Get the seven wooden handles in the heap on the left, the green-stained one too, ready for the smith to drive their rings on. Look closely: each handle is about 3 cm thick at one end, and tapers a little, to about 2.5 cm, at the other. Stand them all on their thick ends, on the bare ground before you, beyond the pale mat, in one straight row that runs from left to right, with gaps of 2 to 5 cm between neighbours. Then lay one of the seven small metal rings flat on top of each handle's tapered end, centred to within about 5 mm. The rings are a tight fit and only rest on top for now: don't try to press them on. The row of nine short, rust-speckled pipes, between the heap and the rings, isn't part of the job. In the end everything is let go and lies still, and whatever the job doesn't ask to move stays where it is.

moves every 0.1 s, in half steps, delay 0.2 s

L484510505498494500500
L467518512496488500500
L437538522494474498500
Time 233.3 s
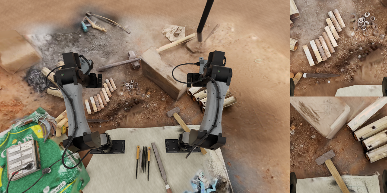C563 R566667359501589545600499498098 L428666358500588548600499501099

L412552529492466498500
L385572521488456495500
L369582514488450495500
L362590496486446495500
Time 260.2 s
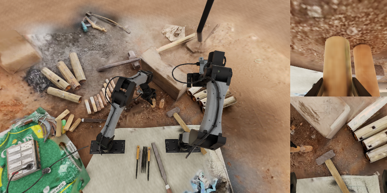C563 R566667359501589545600499499098 L513750365542579456571501570031

hold
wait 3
L494510500
L490518497
L490520495
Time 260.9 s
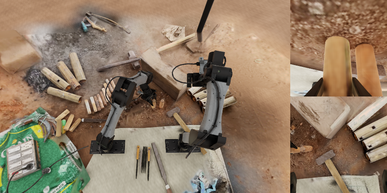C563 R566667359501589545600499499098 L513750365543578455571501570031

L492518498
L494514502
L496514502
L496516502
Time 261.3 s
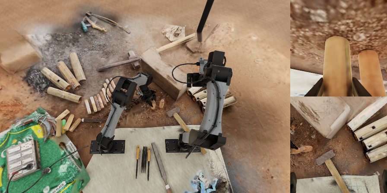C563 R566667359501589545600499499098 L512753364543578455571502570031

L496520502
L494520504
L494520502
L494520502
L494520502
L494520502
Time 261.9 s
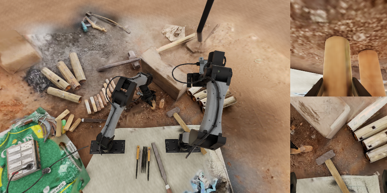C563 R566667359501589545600499499098 L512753364543578454571502571031

L494520502
L494520502
L494520502
L494520502
L494520502
L494520502
L494520502
L494520502
L494512502
L494504502
L494504502502502502524
L494504504502502502524
L496504504502502502516
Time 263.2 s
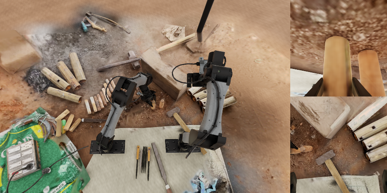C563 R566667359501589545600499499098 L512753364543578454571502571038

L496504504
L496502506
L496502506
L489488513
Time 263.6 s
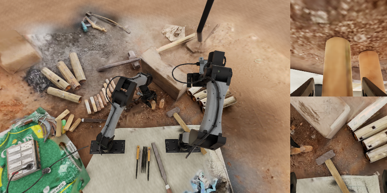C563 R566667359501589545600499499098 L512753364543578454571502571053

L481474521
L470450534
L459434554508502498500
L430446570518504499500
L409462575526510500500
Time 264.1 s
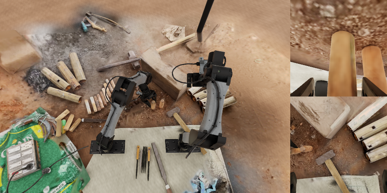C563 R566667359501589545600499499098 L509748365542577452571505570053

L377478573532518506495
L357482574538524508495
L340484566539530512500
L330482560539534514500
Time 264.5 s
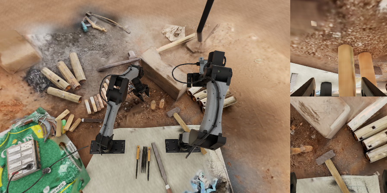C563 R566667359501589545600499499098 L492746376539582458574499568049

L325476546535538516500
L322472535533540518500
L320468521529542520500
L317466511527544522500
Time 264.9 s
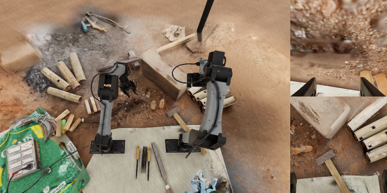C563 R566667359501589545600499499098 L465749383529589465582496557049

L318464497521546523500
L316464489517546525500
L317462477513546525500
L318460467508546527500
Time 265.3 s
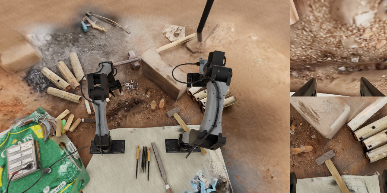C563 R566667359501589545600499499098 L438749383517593468590499543049

L320458457504546526500
L323456451501546524500
L327454438495546524500
L330452428491546523500
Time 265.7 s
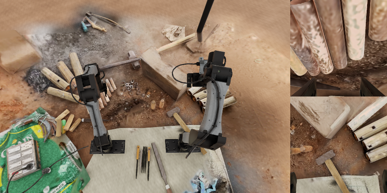C563 R566667359501589545600499499098 L411748376503594465596507526049

L337450416485546521500
L341448408481544519500
L354450403479542517500
L366454400477538515500
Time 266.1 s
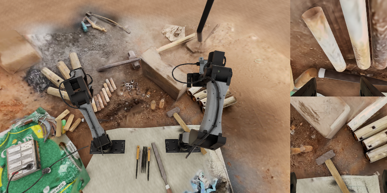C563 R566667359501589545600499499098 L387747362490590458599514507049

L393464409479532511500
L413474419483528509500
L441482442489520509500
L460486460494514508500
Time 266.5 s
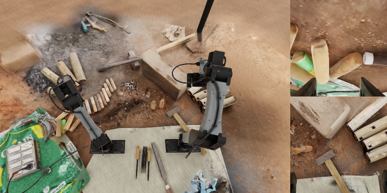C563 R566667359501589545600499499098 L370748347482585451598516492049

L473478480498510508500
L481470491502506508500
L482466495502504508500
L482466497504502508500
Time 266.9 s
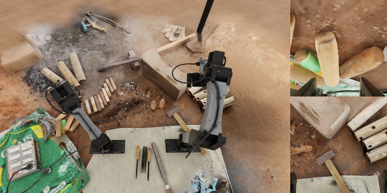C563 R566667359501589545600499499098 L367751343480583449598515486049

L482466499503502510500
L482466499503500510500
L484470497504500508500
L490480499502500506500
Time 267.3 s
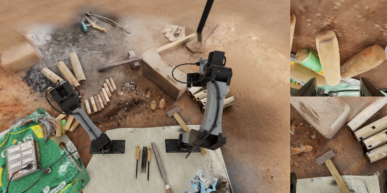C563 R566667359501589545600499499098 L366749342478583449598516485049

L496492498
hold
hold
hold
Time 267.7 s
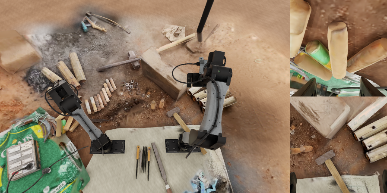C563 R566667359501589545600499499098 L365746342476583450597519485049

L500514496506500498500
L498524492512500497500
L497532486518502495500
L497532486523502491500
L501528490517502491500
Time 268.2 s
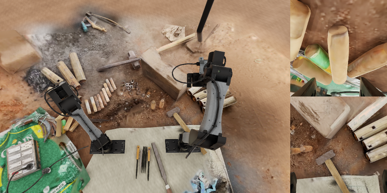C563 R566667359501589545600499499098 L364750341474585454597522486049

L504524494509502490500
L504524498504502492500
L502524498504502492500
L502528492502500492500
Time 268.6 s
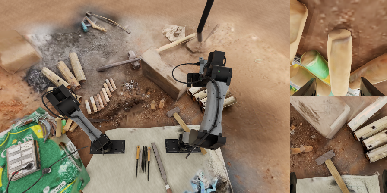C563 R566667359501589545600499499098 L363753339475588460597522487049

L505532490502500492500
L505536490500500492500
L507538488500500492500
L505542490498500492500
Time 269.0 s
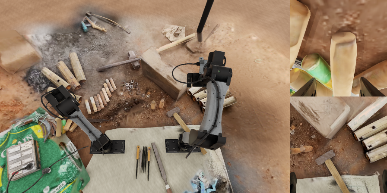C563 R566667359501589545600499499098 L361755338474589461597522487049

L505546488497500490500
L507542490497500490500
L511540491497500490500
L510532495499500490500
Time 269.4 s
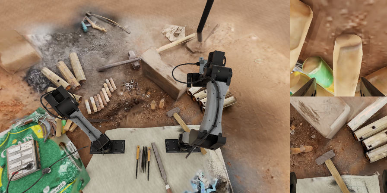C563 R566667359501589545600499499098 L360757337474589462596523487049

L512532493497500490500
L512532493497500490500
L512532493497500490500
L512526497498498492500
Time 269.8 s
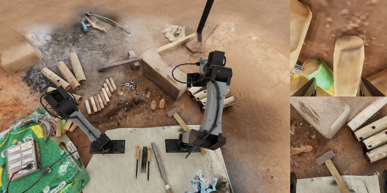C563 R566667359501589545600499499098 L360757337474589462597522487049

L506514500
L502506502
hold
hold
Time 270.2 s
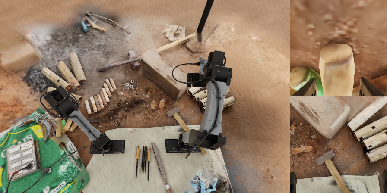C563 R566667359501589545600499499098 L362761337478589461597519487049

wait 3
L496498502
L496498502
L498498502
L498498502
hold
L498498502500500500467
L500498502500502500467
L500500502500502500484
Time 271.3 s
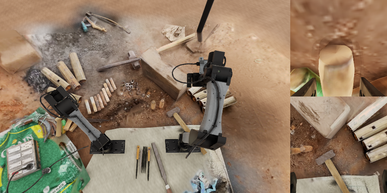C563 R566667359501589545600499499098 L361761337478589461597519487032

L500500500500502500486
L502500500500500500486
L502500498500500500486
L494480504
L485460509
L486426525502502504490
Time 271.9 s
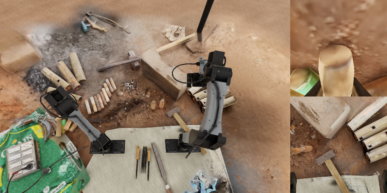C563 R566667359501589545600499499098 L361761337478589461597519487030

L492400540505504510490
L516388573515510525490
L531376610526514540490
L560388636535518548490
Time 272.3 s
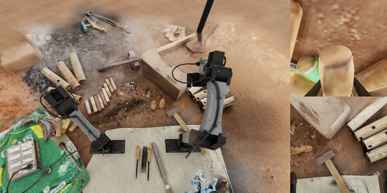C563 R566667359501589545600499499098 L361752340478589460597518486030

L580410633537516548490
L601434614539512544490
L610446605542508541490
L616448595548506535490
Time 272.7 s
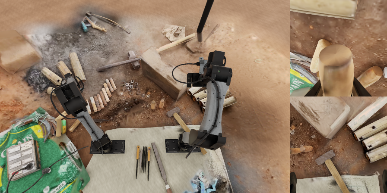C563 R566667359501589545600499499098 L374740365453587484588543479030

L621448591552506533490
L628450578556506527490
L634452568557506521490
L639454552559506514490
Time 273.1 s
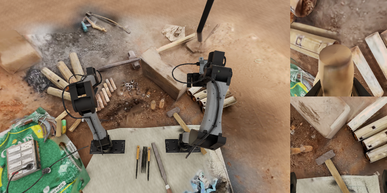C563 R566667359501589545600499499098 L396736384440579512578561484030

L644452545562506510490
L647454529562506502490
L649456517562506498490
L648460499563506490490
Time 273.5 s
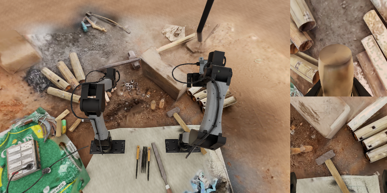C563 R566667359501589545600499499098 L423733395440569542575567497030

L649462487563506484490
L646464471561506478490
L645464461560508474490
L638468444556508467490
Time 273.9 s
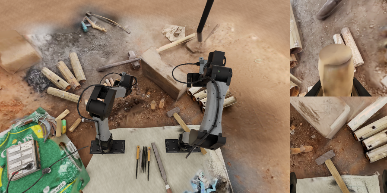C563 R566667359501589545600499499098 L451732396452556568581558509030

L632472432552508461490
L621482415549510455490
L614490407547510451490
L590516395537510452490
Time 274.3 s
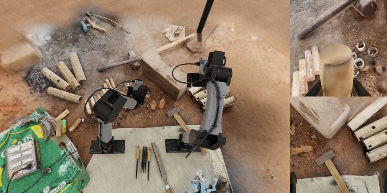C563 R566667359501589545600499499098 L478729387472541587593536513030

L575542392529510456490
L536568408518504471490
L510578426509500481490
L491568449504496492490
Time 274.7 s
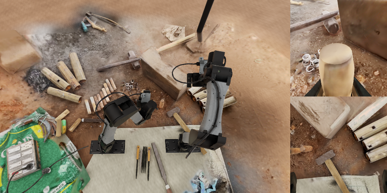C563 R566667359501589545600499499098 L497733372493527596600506505030

L486552465502494498490
L487526479502494500490
L489508485502494500490
L490496491504494500490
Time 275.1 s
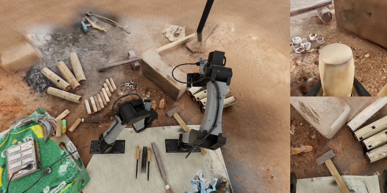C563 R566667359501589545600499499098 L497744366494527596600503506030

L492496492
L492496492
L494496492
L494496494
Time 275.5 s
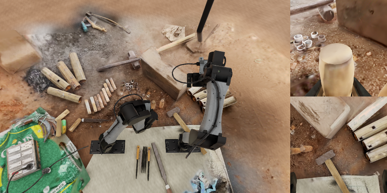C563 R566667359501589545600499499098 L496744366493526596600502507030

L494498496
L494500498
L496500498
hold
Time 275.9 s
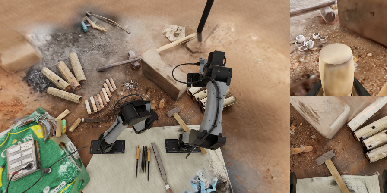C563 R566667359501589545600499499098 L496743365491525596600502508030

hold
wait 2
L502510498
L502522498500502502490
L500526498
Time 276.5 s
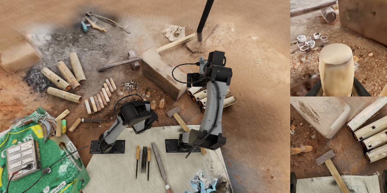C563 R566667359501589545600499499098 L495743365491525596600502508030

L500526500
L504518502
L506516502
L506514504
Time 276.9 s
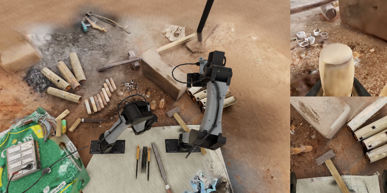C563 R566667359501589545600499499098 L495747364491525597600502508030

L508514504
L508514504
L508514504
L508514504
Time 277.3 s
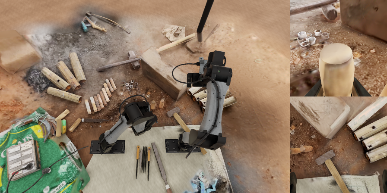C563 R566667359501589545600499499098 L495747364491523597600502509030

L508514504
L510512505498504502490
L508512502496504502490
L508512502496506502490
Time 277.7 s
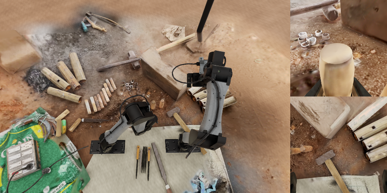C563 R566667359501589545600499499098 L495747364490522597599502510030

L508512502496506502490
L508512502496506502490
L508512502496506502490
L508512502496506502490
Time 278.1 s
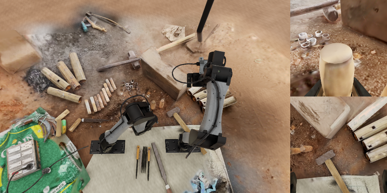C563 R566667359501589545600499499098 L495747364489522597599502510030

L506512502494506502490
L506512502494506502490
L508512502494506500490
L508510502496506500490
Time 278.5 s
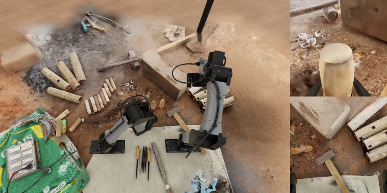C563 R566667359501589545600499499098 L495747364489522597599503510030

L508510502496506500490
L506512502494506502490
L506508502494506500490
L508504502496506500490
L508502502496506500524
L508504502496506500524
L504500502496504500516
L498492504
L496488504
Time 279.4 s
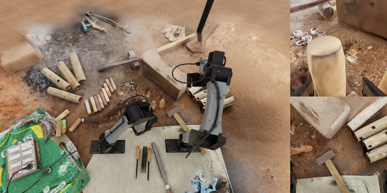C563 R566667359501589545600499499098 L496749364494525597600504505053

L496484506504494496500
L497480486504494496500
L500476468504496496500
L503456454506496492500
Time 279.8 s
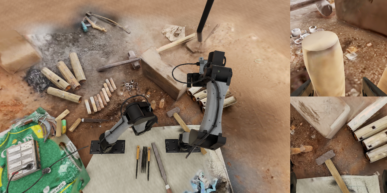C563 R566667359501589545600499499098 L496750364493527596600507505053

L505442444507496490500
L503406454509494489500
L500376466511492485500
L497360486511490483495
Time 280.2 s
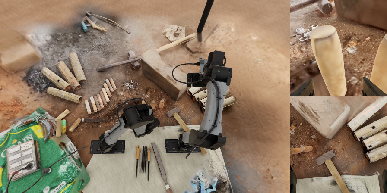C563 R566667359501589545600499499098 L497745356493529596599512504053

L496362496511490483495
L485390519504490498500
L480406541500488508500
L454432567486484527500
